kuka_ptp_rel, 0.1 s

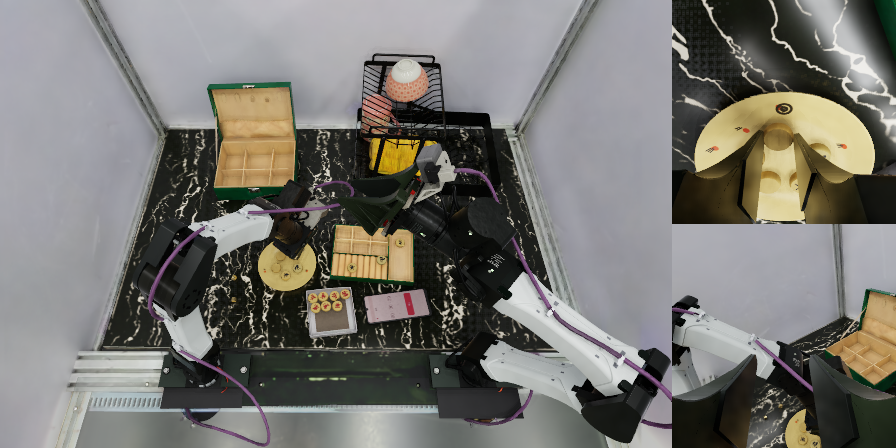R joints 46 54 54 16 -14 17, 204 -24 427, 48 83 27, 87 -43 -22, 45. L joints -32 103 63 -31 3 7, 297 119 22, 26 -21 -94, -64 -77 0, 25. Camera -163 -6 950, 51 1 -86, 0 -100 -1

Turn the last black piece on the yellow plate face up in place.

R: PTP_REL {A1 0.01, A2 -0.33, A3 -1.54, A4 1.11, A5 0.01, A6 0.01}
R: GRIP(71.9)
L: PTP_REL {A1 -0.02, A2 -0.57, A3 0.78, A4 -1.27, A5 -0.01, A6 -0.02}
L: GRIP(15.6)
